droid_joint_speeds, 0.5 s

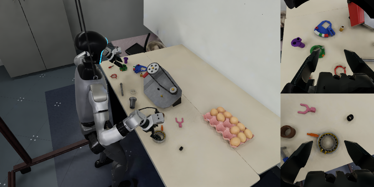R joints -3 -44 -33 -27 101 75 -58, 242 -286 54, 63 -16 -76, -24 -97 0, 80. L joints 4 64 33 -10 -41 55 -34, 251 333 83, 69 -18 -70, -24 -97 1, 66. Camera -68 -805 863, 28 68 -67, 93 -38 0

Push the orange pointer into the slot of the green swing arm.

[0.00, 0.15, 0.08, 0.04, -0.52, -0.02, 0.41, 0.00, 0.00, 0.00, 0.00, 0.00, 0.00, 0.00, 0.00, 0.19]
